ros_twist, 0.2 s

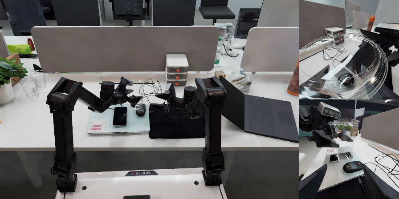R 391 -88 139, 31 95 -5, 95 -31 -2, 86. L 415 14 166, 60 -77 -22, -79 -62 2, 78. Camera -623 -7 900, 80 -4 -60, -5 -100 0

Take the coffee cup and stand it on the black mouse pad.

right_twist: {linear: {x: 0.001, y: 0.000, z: -0.002}, angular: {x: 0.00, y: 0.00, z: 0.00}}
right_gripper: {position: 0.086}
left_twist: {linear: {x: 0.000, y: 0.000, z: 0.000}, angular: {x: 0.00, y: 0.00, z: 0.00}}
left_gripper: {position: 0.066}
